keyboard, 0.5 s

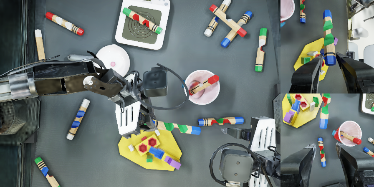R 160 620 -63, -50 84 22, 8 -21 97, 35. L -5 653 -26, 59 68 -43, 5 -56 -83, 21. Camera 863, -5 100 7, 100 6 0

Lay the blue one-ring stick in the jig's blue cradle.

R> d11 r7 w1 k5 q7 j10 L> a65 f33 s13 i4 e12 j1 x21
